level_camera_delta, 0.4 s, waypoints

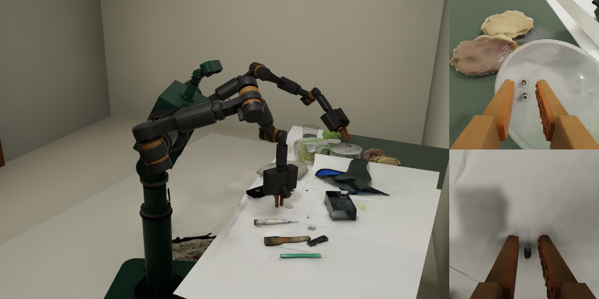R 215 808 1589, 0 100 1, -85 0 -53, 14. L 611 708 2126, 50 69 -52, -72 0 -69, 17. Base. Head -14 62. Camera 820, 0 34 94, 100 0 0

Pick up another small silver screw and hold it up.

R500500500500500500499 L501485500500501500501 B500500500 E501499
